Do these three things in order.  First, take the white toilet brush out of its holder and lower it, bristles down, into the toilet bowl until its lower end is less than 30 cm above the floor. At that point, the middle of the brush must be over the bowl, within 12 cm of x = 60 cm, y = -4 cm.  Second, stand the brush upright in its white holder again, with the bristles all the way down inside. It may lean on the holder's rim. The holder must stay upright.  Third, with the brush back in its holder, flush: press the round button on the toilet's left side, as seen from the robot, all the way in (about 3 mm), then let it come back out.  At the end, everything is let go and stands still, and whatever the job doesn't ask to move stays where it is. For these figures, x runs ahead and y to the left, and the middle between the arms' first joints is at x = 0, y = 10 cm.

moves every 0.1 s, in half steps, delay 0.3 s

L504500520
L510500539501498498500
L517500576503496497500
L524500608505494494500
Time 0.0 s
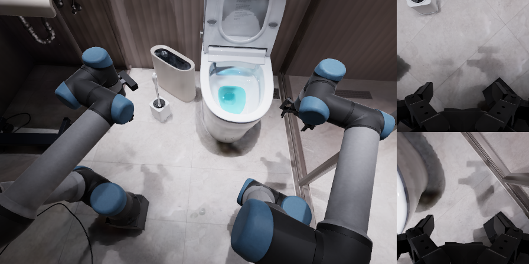C560 R598687364501600501570500429085 L425688377500600500567500426085

L533502645507492494500
L539502672508490491500
L543502692508490491500
L544502704510488491500
L546504710510488491500
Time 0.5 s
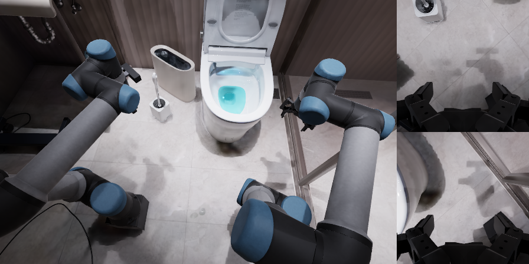C560 R598687364501600501570500429085 L428688389502600502569500427085

L547504711510488491500
L547508711510488491500
L547510713510488491500
L542514696508488491500
L538518681508490491500
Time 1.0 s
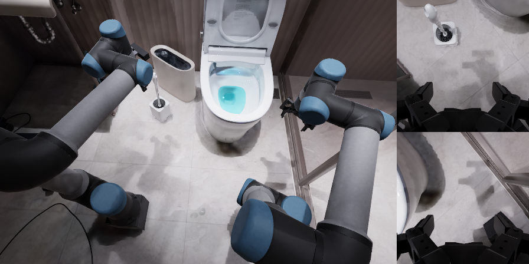C560 R598687364501600501570500429085 L435688419506600507573500431085

L530522648507492494500
L525526618505494494500
L516528583
L511528557
L506522534
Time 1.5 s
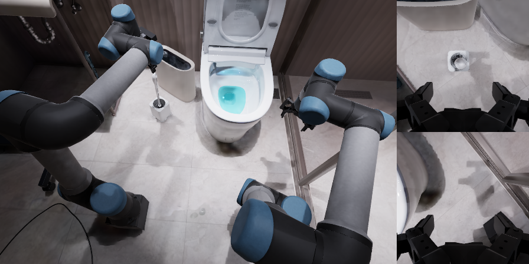C560 R598687364501600501570500429085 L442689447510599512576500435085

L501516518
L501510510
L499508504
L499506502
hold
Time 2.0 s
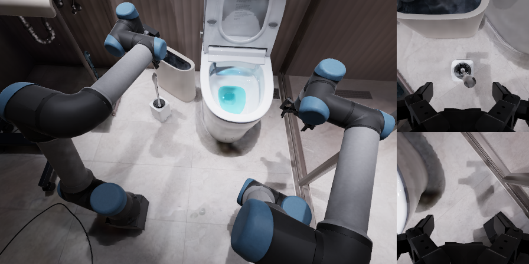C560 R598687364501600501570500429085 L444692456511598514577500436085

hold
hold
hold
hold
L502510493
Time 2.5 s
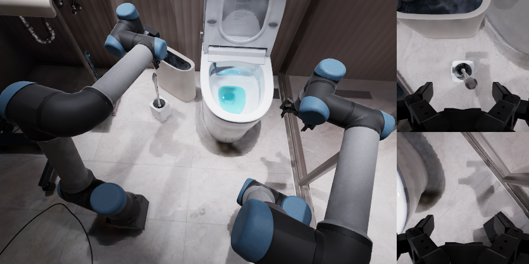C560 R598687364501600501570500429085 L443693456511598513577500437085

L505522488
L509548483
L513568475
L515584475
L515596475
L511590482501500502483
L509584487501500502483
L506568492499500502466
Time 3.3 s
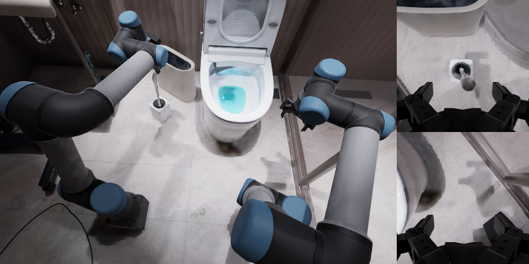C560 R598687364501600501570500429085 L444701454511598513577500437085

L505554494499500502466
L505538496498502501460
L505524496500502500460
L505514496500502500460
L505508496500502500460
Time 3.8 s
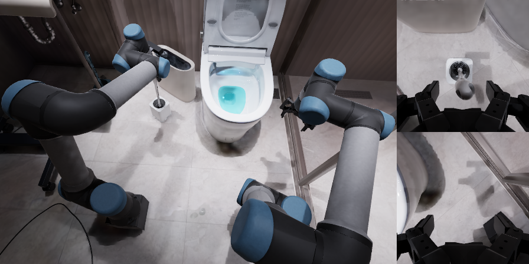C560 R598687364501600501570500429085 L445712453511599513578500437063

L503506497500502500460
L503504497500502500470
L503504497498500501473
L503504497498500501474
L501504498498500501475
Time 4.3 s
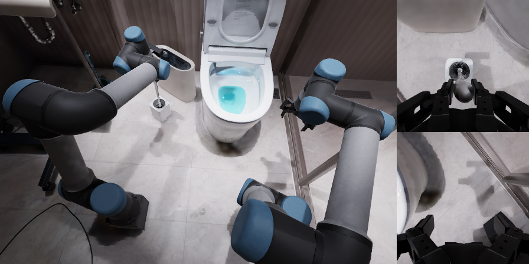C560 R598687364501600501570500429085 L445714453511598513578500437026

L501504498
L501504498
L501504498
L501504498
L501504498
L501504498
L501504498
L501504498
L501504498
L501504498
L501504498
L501504498
L498486501
L492468502
L489434503
L485402507
L487360506
L489328505
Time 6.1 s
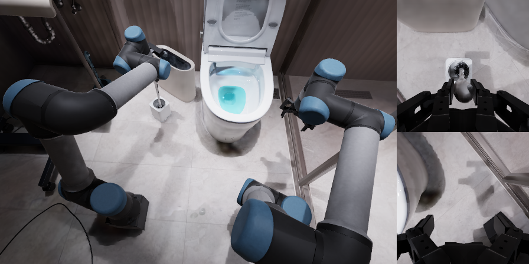C560 R598687364501600501570500429085 L445713452511599513577500437025

L492298502
L496276501
L500262494
L505254488506500498490
L514252477507500496490
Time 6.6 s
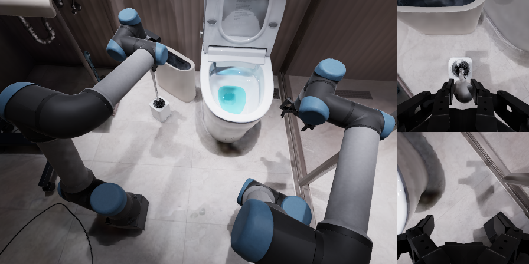C560 R598687364501600501570500429085 L444694453510599512577499436025

L522254468508500493490
L539260457512500492490
L551266447514500490490
L575280436516500489490
L593294428515500487490
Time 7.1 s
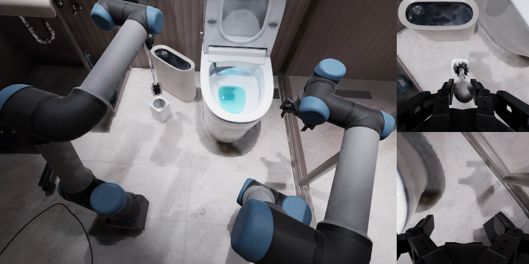C560 R598687364501600501570500429085 L446659452512598514577500436025

L616318421515500487490
L636338417515500487490
L656366414515500487490
L672388413514500490490
L688414416512500490490
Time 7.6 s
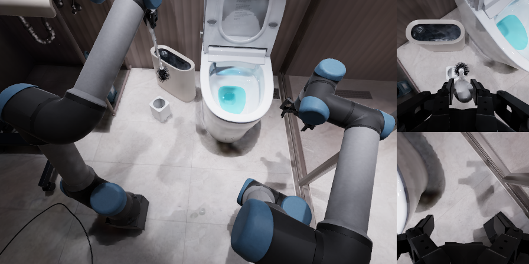C560 R598687364501600501570500429085 L458629444517596520577500436025

L699434419510500493490
L711456424508498493490
L719474430507498496490
L723504437
L725528441
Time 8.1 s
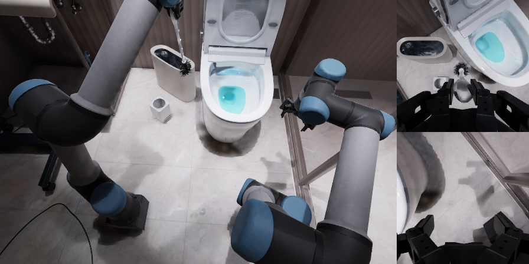C560 R598687364501600501570500429085 L484614432522594526577500436025

L712568447
L698602451
L667642458
L640674466
L603682473
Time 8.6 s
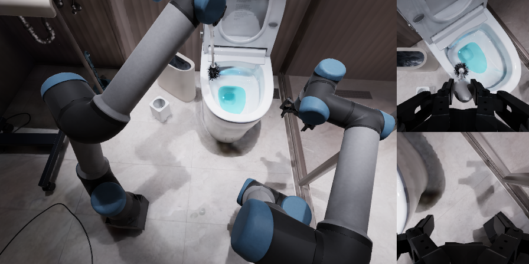C560 R598687364501600501570500429085 L517616423523593528577500437025

L571680481
L543654485
L526628490
L516596491
L508568493
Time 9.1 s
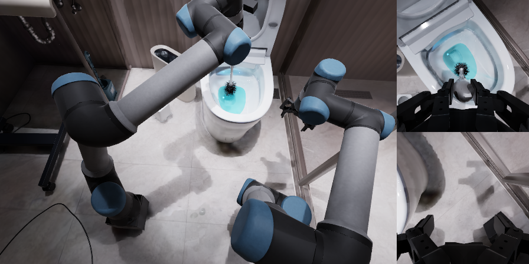C560 R598687364501600501570500429085 L537641419523593529577501437025

L505540494
L501520498
L499506498
hold
L499494498
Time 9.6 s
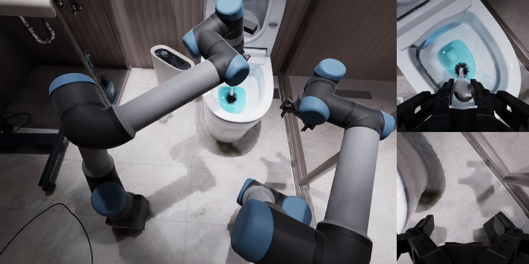C560 R598687364501600501570500429085 L540656418522593528577501437025

L499494498
L499492498
L499494498
L499496498
hold
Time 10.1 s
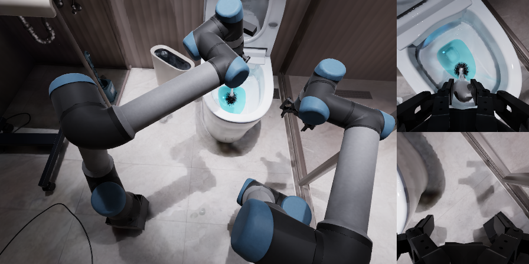C560 R598687364501600501570500429085 L540657417523593529577501437025

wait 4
L495482504
L491460505498502499490
L485420505
L479384506
L464350511
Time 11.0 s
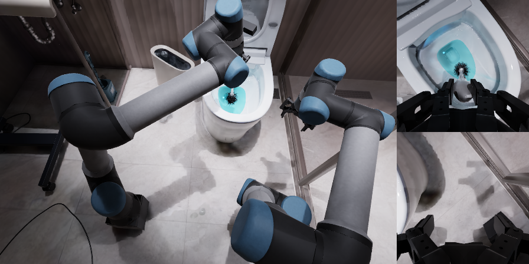C560 R598687364501600501570500429085 L540656417523593529578501437025

L450324515
L421316522
L395316525
L362340533
L334364539
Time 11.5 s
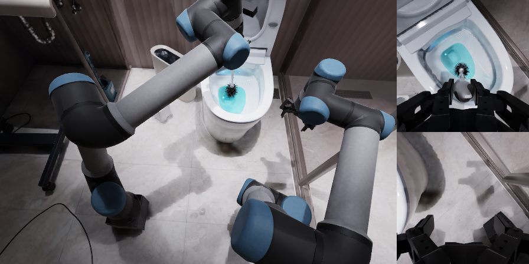C560 R598687364501600501570500429085 L536638418524593528577499436025

L311404544
L295434547
L286462552
L280482553499500502490
L284504559497500503490
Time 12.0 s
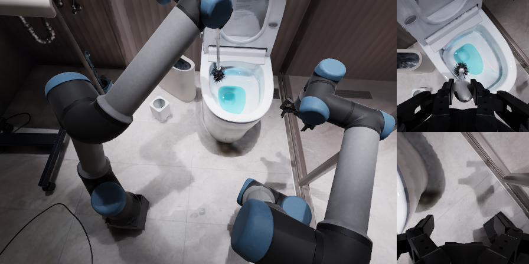C560 R598687364501600501570500429085 L516615423524593528577499436025

L287520564495500506490
L297542569492500507490
L305558573490500509490
L318584575488500510490
L331604576486500510490
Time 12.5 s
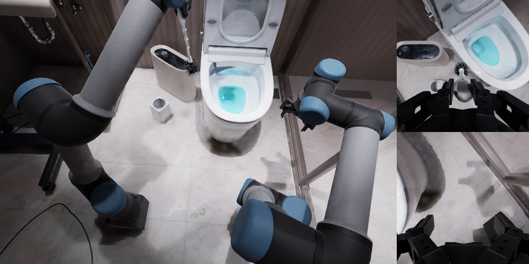C560 R598687364501600501570500429085 L485612431523594527577500436025

L351634574486500510490
L367656573484500511490
L391678568484498511490
L410696562486498510490
L431710554486498510490
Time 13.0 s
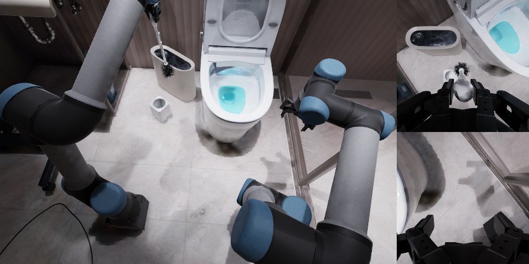C560 R598687364501600501570500429085 L459625442518596522577500436025

L447720547488500510490
L463710536490500507490
L473698527493500506490
L480666516495500504490
L486636510
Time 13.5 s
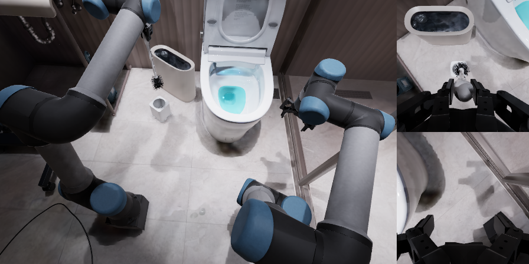C560 R598687364501600501570500429085 L446653451513598515577500436025

L489602505
L493576504
L495552504
L495534504
L495522504
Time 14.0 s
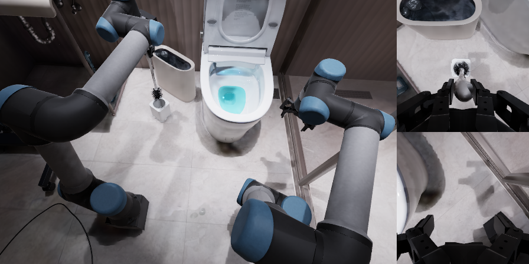C560 R598687364501600501570500429085 L444676453511598513577500436025

L495514504
L494510502
L494508502
L496504501
hold
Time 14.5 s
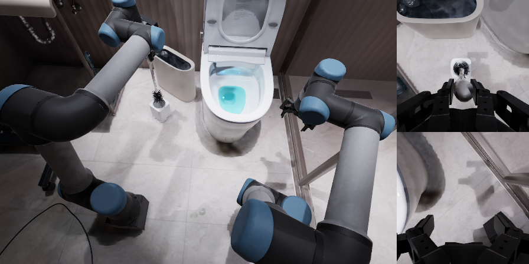C560 R598687364501600501570500429085 L444680453511599513577500436025

hold
hold
hold
hold
L502514499
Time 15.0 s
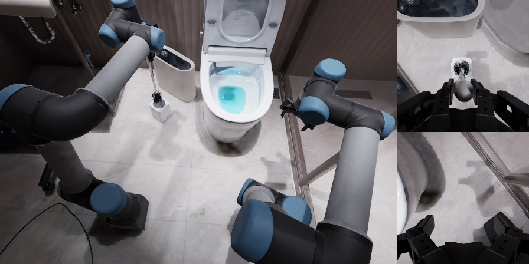C560 R598687364501600501570500429085 L443681454511599513577500436025

L501530498
L499560498
L499586498
L499612498
L499630498
L499634498
L501632498
L501614498
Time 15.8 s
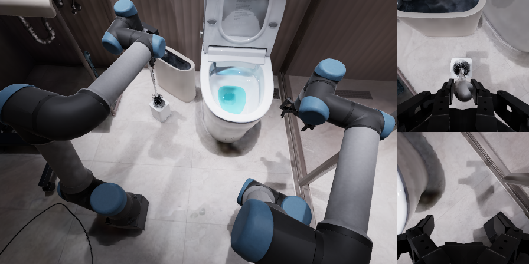C560 R598687364501600501570500429085 L443690453511599513577500436025

L501596498
L499572498
L499554498
L502534499
L502522499
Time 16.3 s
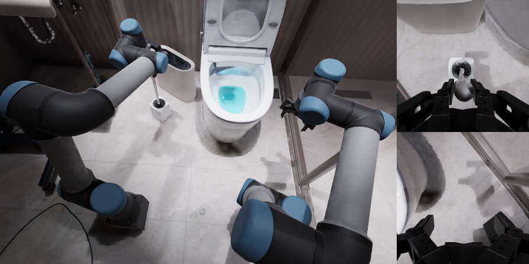C560 R598687364501600501570500429085 L443708453511599513577500436025

L502512499
L502508499
L499506498
L499504498
hold
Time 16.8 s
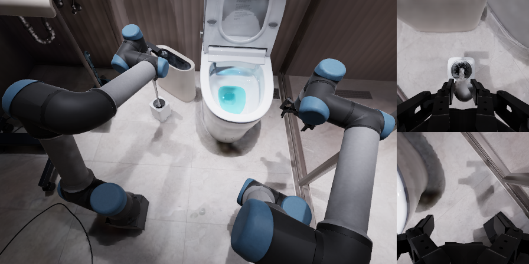C560 R598687364501600501570500429085 L443713453511599513577500436025

hold
hold
hold
hold
hold
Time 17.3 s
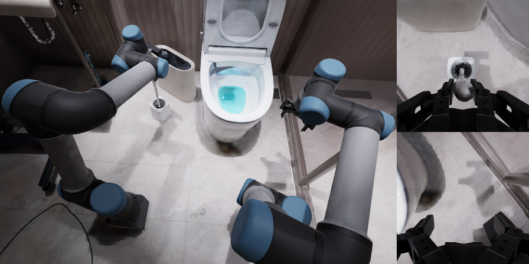C560 R598687364501600501570500429085 L443714453511599513577500436025

L501498502502500499540
L501498502502500499540
L501498502502500499540
L500498500500500500540
L500480500500500500540
L499464498500500500539
L502428499500500500524
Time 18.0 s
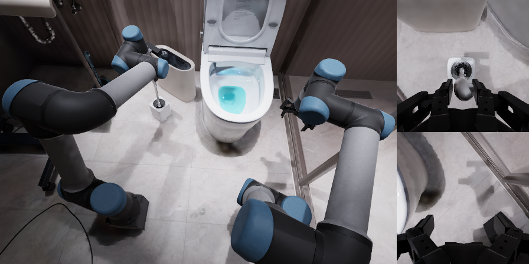C560 R598687364501600501570500429085 L443714453511599513577500436038

L502398499500500500519
L510358514507504494516
L518330526511508486505
L546340570521518473460
L570358607528524460460
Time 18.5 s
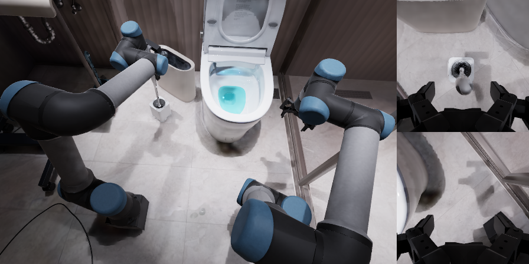C560 R598687364501600501570500429085 L443707453511599513577500436082

L591400644536530452460
L605436669538534447490
L615466683542536444460
L621486689543538443460
L625500688543538443460
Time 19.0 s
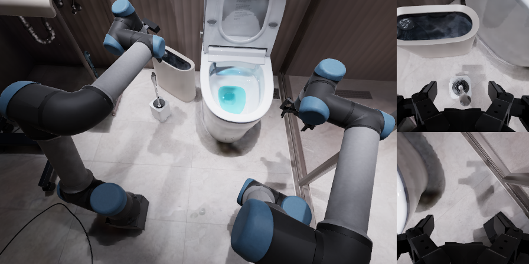C560 R598687364501600501570500429085 L451686464527594521571496429066

L629510687543538443460
L636518681543538443463
L640526675543538443476
L637532651538536447490
L630538628534532452495
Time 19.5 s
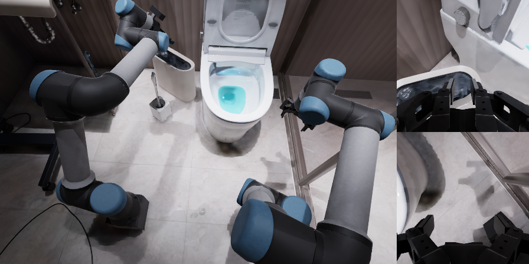C560 R598687364501600501570500429085 L470684492558575532554494416017

L614542593525522465500
L599544566516514478500
L579540541509508489500
L561534523505504494500
L546526513
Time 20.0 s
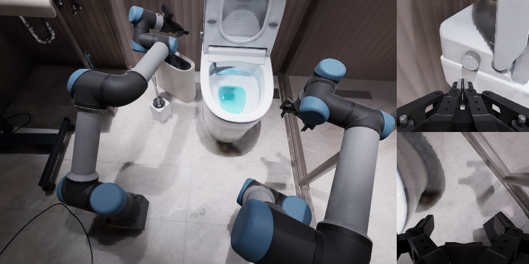C560 R598687364501600501570500429085 L489688514580551532538499408001

L533520507
L522514504
L515510502
L509506502
L506506500
